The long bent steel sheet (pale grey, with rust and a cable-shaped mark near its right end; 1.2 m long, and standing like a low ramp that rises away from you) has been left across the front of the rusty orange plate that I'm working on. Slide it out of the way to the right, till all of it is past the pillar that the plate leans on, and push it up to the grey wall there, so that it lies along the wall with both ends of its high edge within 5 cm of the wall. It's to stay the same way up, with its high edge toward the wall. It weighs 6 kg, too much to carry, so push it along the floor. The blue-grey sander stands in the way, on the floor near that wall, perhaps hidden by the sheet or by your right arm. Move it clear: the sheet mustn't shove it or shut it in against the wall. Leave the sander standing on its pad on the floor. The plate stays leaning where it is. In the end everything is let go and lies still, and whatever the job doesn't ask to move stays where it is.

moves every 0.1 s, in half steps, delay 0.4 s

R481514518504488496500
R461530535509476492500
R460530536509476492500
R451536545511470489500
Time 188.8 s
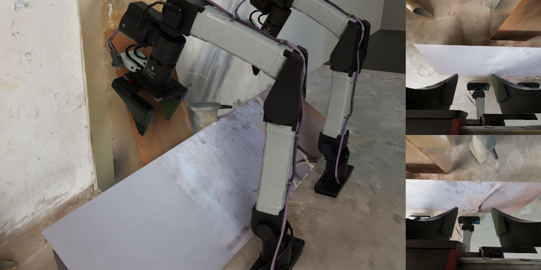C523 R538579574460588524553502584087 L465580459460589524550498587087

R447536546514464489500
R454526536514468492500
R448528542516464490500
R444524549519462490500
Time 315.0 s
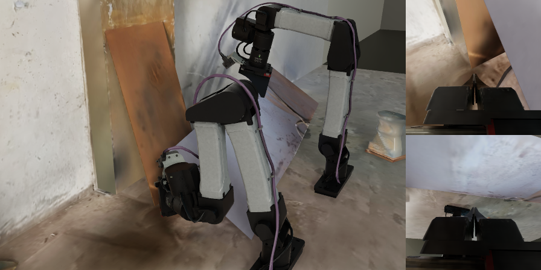C523 R538599566483598509516494599000 L464645490454522586588499547000

R495480463532450513500 L585474571504548513500
R491480464534450515500 L585474571505548511500
R486478466532450516500 L585474571505548511500
R484478466531450517500 L585472571505548511500
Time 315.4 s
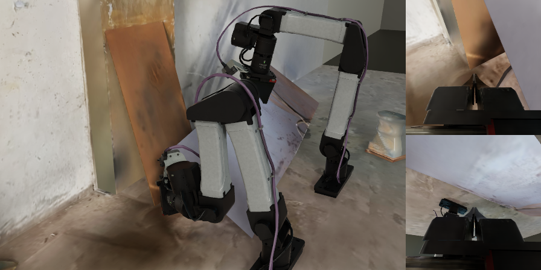C523 R540601553484598506486491599000 L465645492454522586588499547000

R484480466529450519500 L585472571505548511500
R484480466528450520500 L587472572505548511500
R482478464528452520500 L587472572507548513500
R479478464527452522500 L587470572507548513500
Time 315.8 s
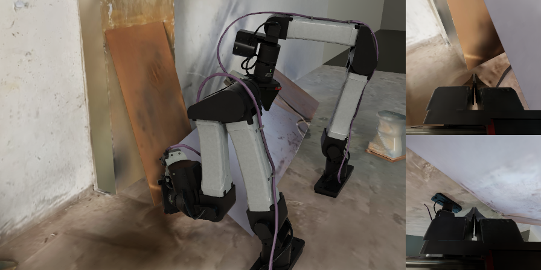C523 R540604542484598509455485588000 L466646493455523586588499547000

R478478463525452523500 L585470571505548514500
R478480463524452522500 L585470571507548513500
R477478461522452523500 L585470571507548513500
R475478460522452523500 L587470572507548513500
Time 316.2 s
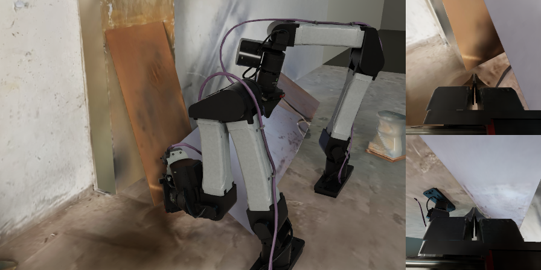C523 R540606534483598511434480572000 L467646494455523586588499547000

R474478459519450523500 L585468573507548513500
R472478457518450521500 L585468573507548513500
R472480457518450521500 L585468573507548513500
R472484454517450520500 L585468573507548513500
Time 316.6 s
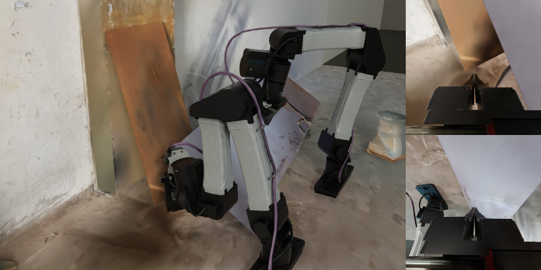C523 R539609526481597513416477549000 L468646496454523586588499547000

R471488453518450519500 L585468573507548513500
R468488450515450519500 L585468573507548513500
R467486449515450519500 L585466573507548513500
R467486446514448517500 L585466573507548513500
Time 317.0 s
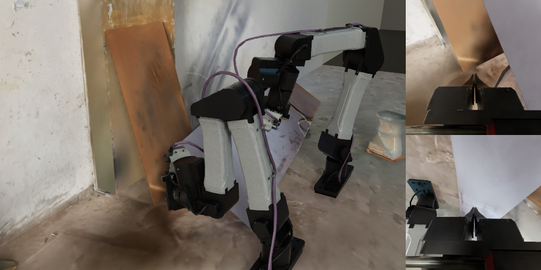C523 R539610517477596513406474522000 L468646497454524586588499547000

R467486446514448517500 L585466573507548513500
R468486444514448517500 L585466573507548513500
R468486444512446519500 L584464575508548514500
R471480461507462518500 L570474560505540511500
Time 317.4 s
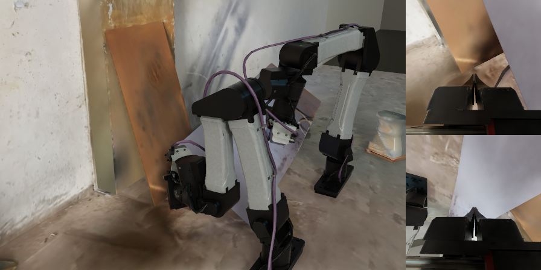C523 R537613508475596513403476494000 L469646498454524586588499547000

R472474480504478518500 L559480546503532509500
R473470493500492520500 L550486538501528507500
R475468497500496520500 L549488536500526506500
R477468497498498521500 L543490530499522504500
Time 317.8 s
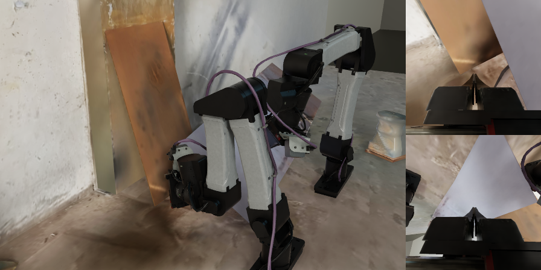C523 R536615500473596512408478467000 L470646499454525585588499547000

R477466497497498520500 L539494526499520504500
R477468497497498520500 L536496523499516501500
R477468497497498520500 L532500519499514501500
R477468497497498520500 L529502513497512500500
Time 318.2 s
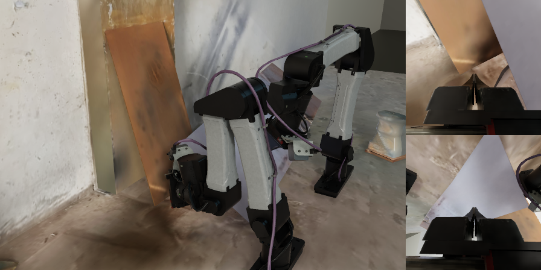C523 R535616499473596512409479464000 L470646499454525585588499547000

R477468497497498520500 L527504510497508500500
R477468497497500520500 L523506506496506499500
R477468497497500520500 L523506506496506499500
R479468498497500520500 L524506507496506499500
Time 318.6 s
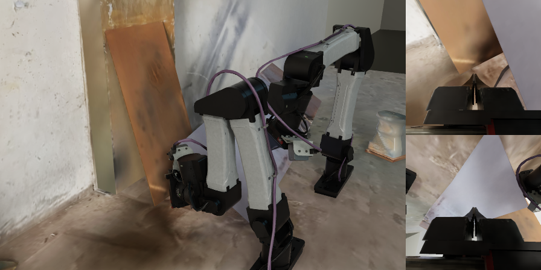C523 R535616499473596512409479464000 L470646499454525585588499547000

R479468498497500520500 L524506507496506499500
R477468497497500520500 L524506507496506499500
R477468497497500520500 L524506507496506499500
R479468498497500520500 L524506507496506499500
R479468498497500520500 L524506507496508499500
R479466498497500520500 L524506507496508499500
R477466497497500520500 L524506507496510499500
R477466497497500520500 L524506507496508499500
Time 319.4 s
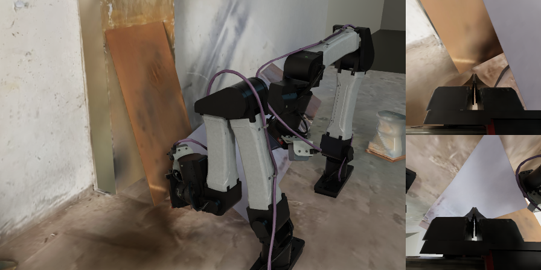C523 R535616499473596512409479464000 L470646499453525585588499548000

R477466497497500520500 L525506509496510499500
R479466498497500520500 L525506509496510499500
R479466498495500521500 L524506507496510499500
R480468497495500518500 L525506509496510499500
R482468495495500518500 L524506510496510499500
R485470496494500517500 L524506510496510499500
R485470496494500517500 L522506509496510499500
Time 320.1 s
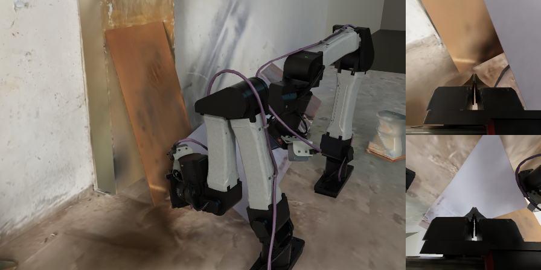C523 R534616500472595513409479464000 L470646499453525585587500549000

R485470496496500515500 L522506509496510499500
R486470497496500515500 L522506509496510499500
R486470497496500515500 L524506510496510499500
R485470496494500517500 L524506510496510499500
R485470496494500517500 L522506509497510500500
R485470496494500517500 L522506509497510500500
R486470497496500515500 L522506509497510500500
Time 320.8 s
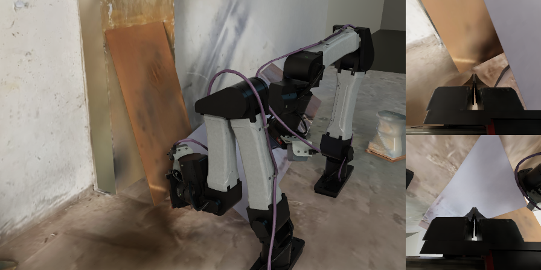C523 R534615500472595513409478464000 L470646499453525585587499549000

R486470497496500515500 L522506509497510500500
R489472497494500514500 L522506509497510500500
R489472497494500514500 L522506509497510500500
R489472497494500514500 L522506509497510500500
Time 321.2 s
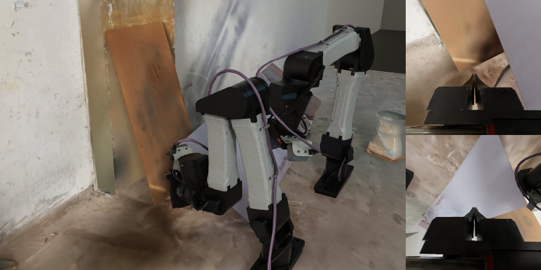C523 R534615500471595513410478464000 L470646499453526584587499549000

R490472496494500514500 L522506509497510500500
R492472497496500513500 L522506509497510500500
R492472497494500511500 L522506509497510500500
R490474498494500511500 L522506509497510500500
R489474497493500513500 L522506509497510500500
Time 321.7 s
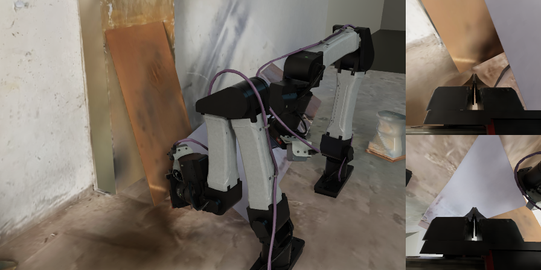C523 R534615500470595514410477463000 L470646499453526584587499549000

R489472497493500513500 L522506509497510500500
R489474497493500513500 L522506509497510500500
R490474498494500511500 L522506509497510500500
R490474498494500511500 L522506509497510500500
R490474498494500511500 L531492523501524504500
R490474498494500511500 L539478537504538507500
R490474498494500511500 L549472547505544511500
R490474498494500511500 L560466556508550514500
R492476497496500510500 L563462559510550516500
R492478497496500510500 L567460563511554517500
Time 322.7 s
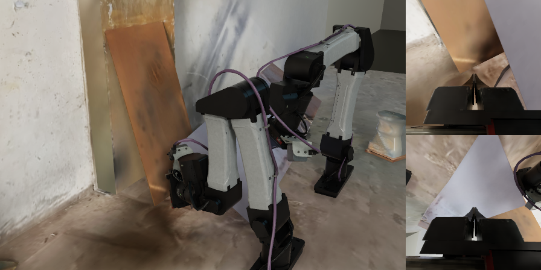C523 R534615499470594514410477463000 L470646499454526585588499548000

R492478497496500510500 L568460565511554517500
R492478497496500510500 L568460568511554517500
R492478497496500510500 L571458570511554517500
R492478497496500510500 L572458572511554517500
R492480497494500508500 L575458575511554517500
R494486497497500506500 L575458578511554517500
R497494497 L577458579511554517500
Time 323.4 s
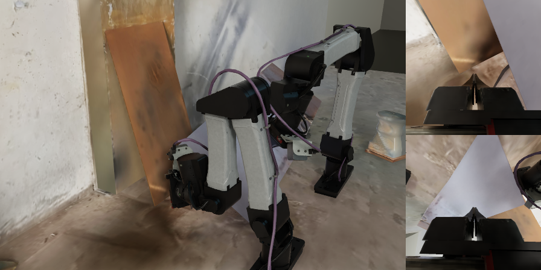C523 R533614500469594513410476463000 L471646499455526585588499547000

L577458579511554514500
R500500500 L500500500500500500500
L500500500500500500500
L497500494
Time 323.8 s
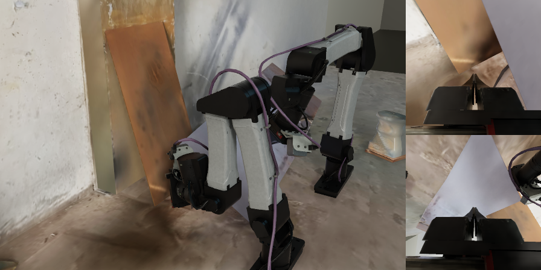C523 R533612499466593512411472464000 L471646500456527586589500546000

L499500496
L517484517506516506500
L535470539510530510500
L533470537510530510500
L543462547513536513500
L553454557514544517500
L557450562515548519500
L561446566517550520500
L563448567517550520500
L564448569517552520500
L565446570517552520500
L565446573518552519500
L567446575518552519500
L568446576518552519500
L570446577518552519500
L569446580518552519500
L571446582518552519500
L571446582518552519500
L571446582518552519500
L569446580518552519500
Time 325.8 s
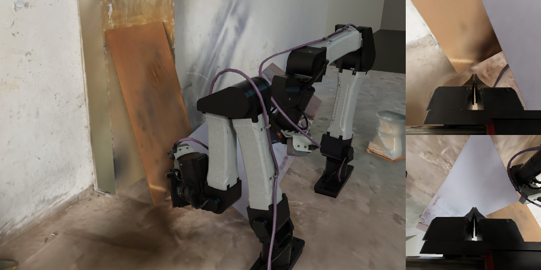C523 R533612499465593512411471464000 L471646500456527586589500546000

L569446580520552517500
L571446582520552517500
L571446582520552517500
L571446582520552517500
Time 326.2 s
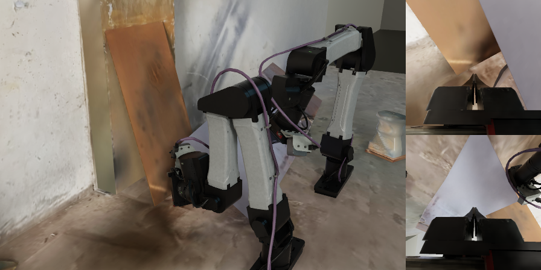C523 R533612499465593512411471464000 L472646501456527586589501545000

L572446583520554517500
L572446583520554517500
L572446583521554516500
L572444583521552516500
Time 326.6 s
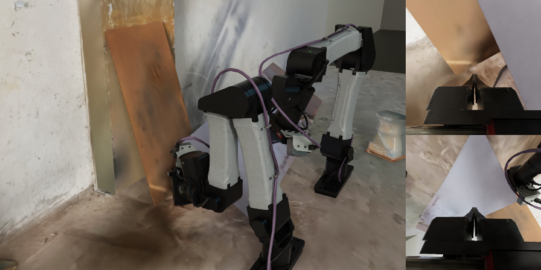C523 R533612499465593512411471464000 L472646502456527586589501545000

L572444583520552514500
L574446585520552514500
L574444585520552514500
L574444585521552516500
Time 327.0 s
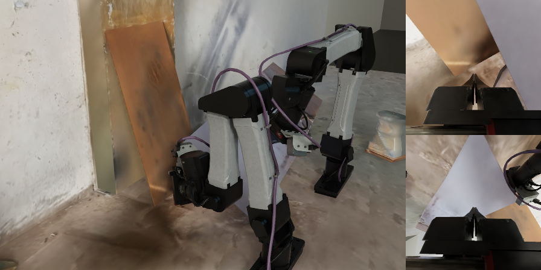C523 R533612499465593512411471464000 L473646502457527586590502544000

L572444583521552516500
L572444583521552516500
L572444583521552516500
L572444583522552514500
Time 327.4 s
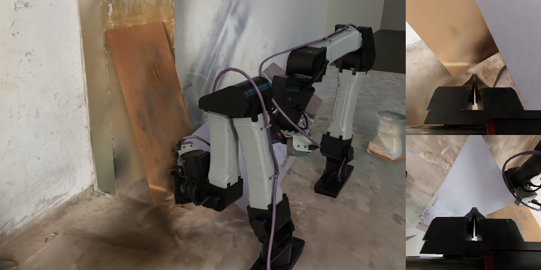C523 R533612499465593512411471464000 L473646504458527586590502544000

L574444585522552514500
L574444585522552514500
L574442585522552514500
L574444585521552513500
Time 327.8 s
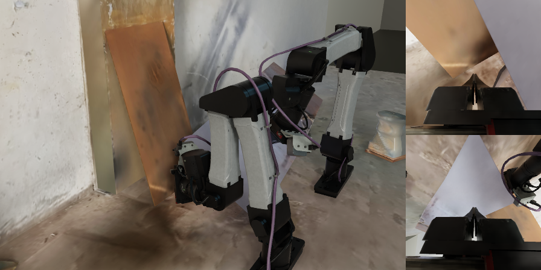C523 R533612499465593512411471464000 L474646504458527587590502543000

L574444582521552513500
L575442583521552513500
L574442585522552514500
L574442585522552514500
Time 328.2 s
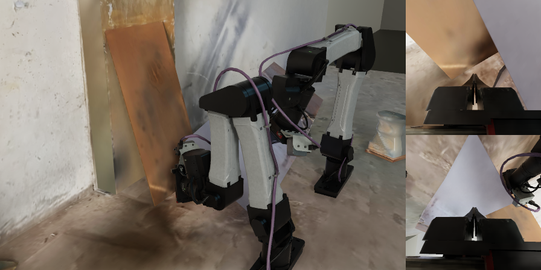C523 R533612499465593512411471464000 L474646505459527587591502542000

L574442585522552514500
L574442585522552514500
L574442585522550514500
L575442583522550514500
